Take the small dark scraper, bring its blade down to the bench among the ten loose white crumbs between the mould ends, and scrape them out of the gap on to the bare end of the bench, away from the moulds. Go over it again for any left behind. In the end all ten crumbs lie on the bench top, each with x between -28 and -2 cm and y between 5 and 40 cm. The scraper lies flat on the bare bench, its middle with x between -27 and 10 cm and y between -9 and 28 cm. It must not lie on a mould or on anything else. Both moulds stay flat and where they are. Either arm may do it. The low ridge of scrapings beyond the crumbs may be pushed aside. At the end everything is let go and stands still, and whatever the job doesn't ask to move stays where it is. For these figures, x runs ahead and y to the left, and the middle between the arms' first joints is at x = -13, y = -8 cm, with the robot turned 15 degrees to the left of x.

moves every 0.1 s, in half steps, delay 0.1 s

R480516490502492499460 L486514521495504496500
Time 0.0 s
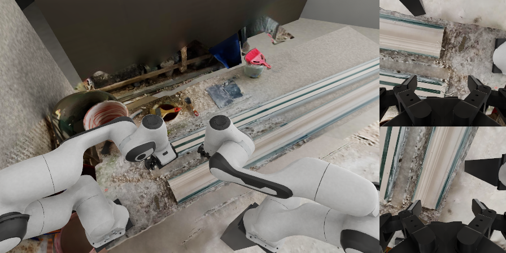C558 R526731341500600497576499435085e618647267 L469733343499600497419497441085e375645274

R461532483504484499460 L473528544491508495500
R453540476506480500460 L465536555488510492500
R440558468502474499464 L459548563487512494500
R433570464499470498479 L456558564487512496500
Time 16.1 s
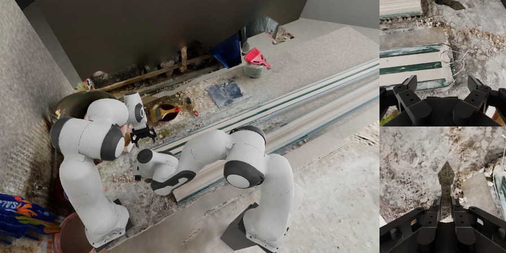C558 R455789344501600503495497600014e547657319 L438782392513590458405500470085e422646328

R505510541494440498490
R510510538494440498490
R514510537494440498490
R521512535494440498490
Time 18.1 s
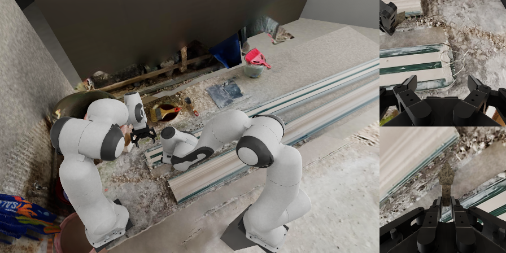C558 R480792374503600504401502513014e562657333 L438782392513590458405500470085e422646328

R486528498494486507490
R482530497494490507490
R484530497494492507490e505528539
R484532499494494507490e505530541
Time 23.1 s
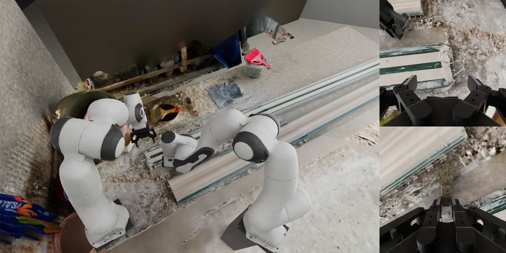C558 R479800372502600503400502505014e561661339 L438782392513590458405500470085e422646328

R482524503
R480522503
R480522503
R480522503
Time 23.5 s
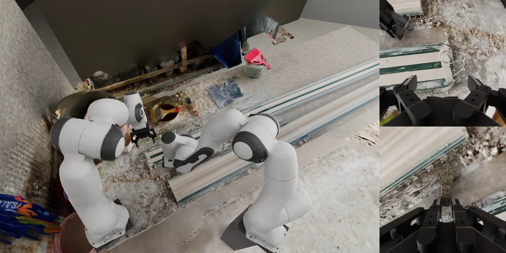C558 R479801372502600503400502505014e560662339 L438782392513590458405500470085e422646328

R473524500
R464524496
R453522489
R444520486498498506490
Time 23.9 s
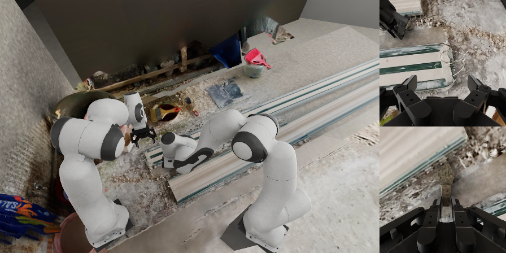C558 R478801371502600503400502505014e560662339 L438782392513590458405500470085e422646328

R437520486498496506490
R437520488499494504490
R437520488499492504490
R439520489498490501490
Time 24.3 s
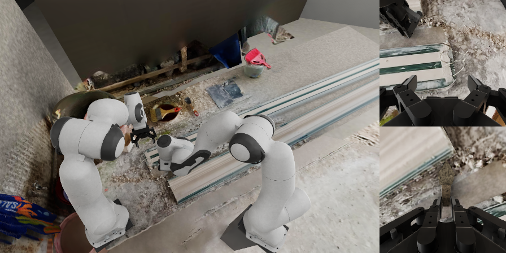C558 R472801367501600504400501503014e557663339 L438782392513590458405500470085e422646328

R440520491498486501490
R442520492498482501490
R440520491498474501490
R440520491498466501490
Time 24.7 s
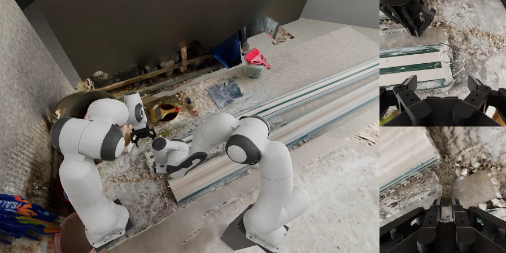C558 R466801365500600505400500497014e554665339 L438782392513590458405500470085e422646328

R440520491496458501490
R438518490496452501490
R437518488496448501490e489558547
R437518488496446501490e493562552
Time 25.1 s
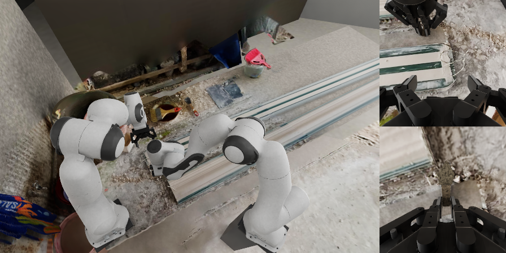C558 R461801363500600506402501478014e551668340 L438782392513590458405500470085e422646328

R439518482493446502490
R440520483491450504490
R444518486491454504490
R446516484493458502490e501568554
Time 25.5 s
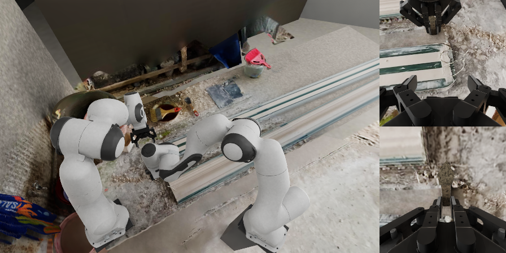C558 R454802359500600507411503454014e550672343 L438782392513590458405500470085e422646328

R445516480493464502490e502572557
R444514478491468504490
R443514480488476505490
R444514484490480505490
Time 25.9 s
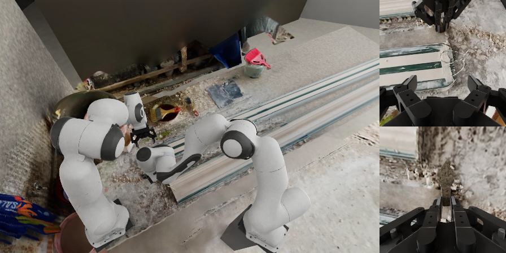C558 R449802355500600508420504440014e550677347 L438782392513590458405500470085e422646328

R444512484490486505490
R443514480491488504490e491572537
R443514475491490504490e488574536
R441514475491494504490
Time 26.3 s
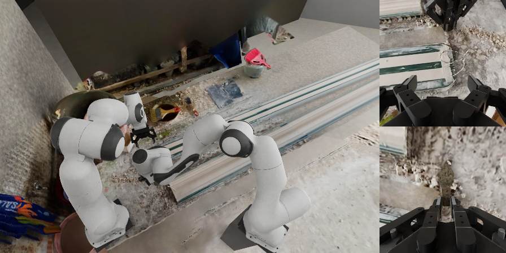C558 R445802352499600508425504434014e549681349 L438782392513590458405500470085e422646328

R440514476490498505490
R443514481493502504490
R442514479493502504490e478568519
R440514476493504502490e475570516
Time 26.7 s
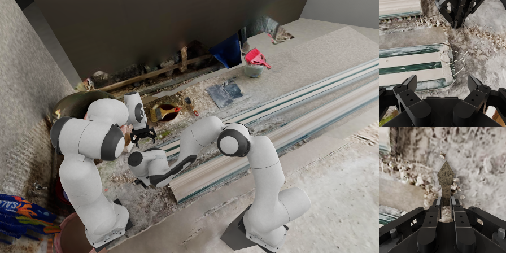C558 R439802348498600507427503432014e546686350 L438782392513590458405500470085e422646328

R439516472493506504490
R439516474491508504490
R442516479493508504490
R442516479493508502490e470564504
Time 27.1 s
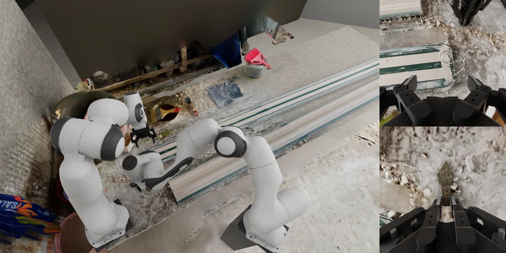C558 R434802344498600507426503433014e543690350 L438782392513590458405500470085e422646328

R444516478493508502490e470566504
R443516475493508504490
R453518482491508504490
R461518491491506504490
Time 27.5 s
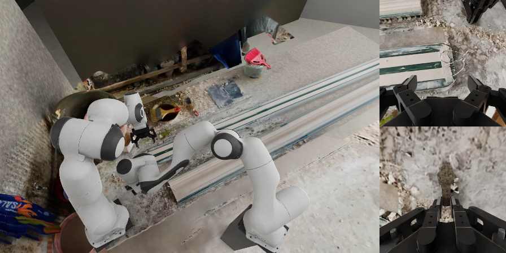C558 R428802340498600508424504435014e540694349 L438782392513590458405500470085e422646328

R471502498491506504490
R479484500491504504490
R493458510493506504490e522514523
R507438521493506502490e537500530
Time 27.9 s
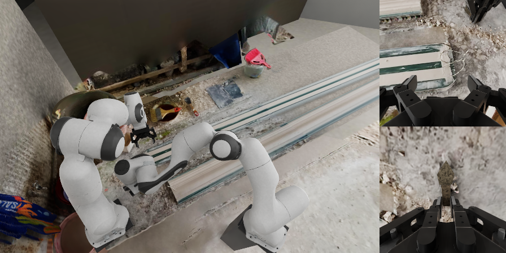C558 R427801339497600508424503436014e539695349 L438782392513590458405500470085e422646328

R532446540493508502490
R555466555491510504490
R570488562493510502490
R582498563495510503490
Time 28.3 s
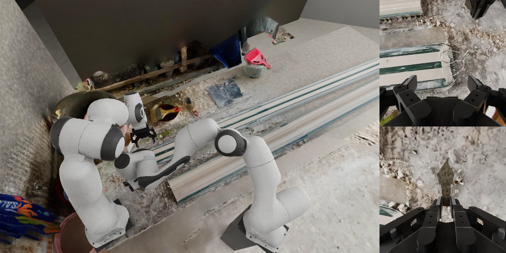C558 R430793344498600507421502439014e544693352 L438782392513590458405500470085e422646328

R583498559495510503490
R574494553496508505490
R572490552496508507490e585488537
R569488551498508508490e586488535
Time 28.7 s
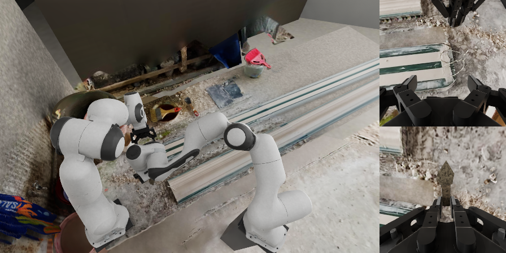C558 R442795354501600506418504442014e554690357 L438782392513590458405500470085e422646328

R563486547497508510490
R542488533495506509490
R534492526495506509490
R527494522498504508490
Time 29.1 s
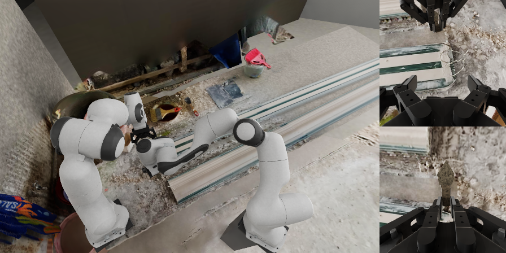C558 R452795361500600506416503446014e563689361 L438782392513590458405500470085e422646328

R523494521498504508490
R519494520500504508490e541510516
R515492521500504508490e541512518
R508498515498502508490
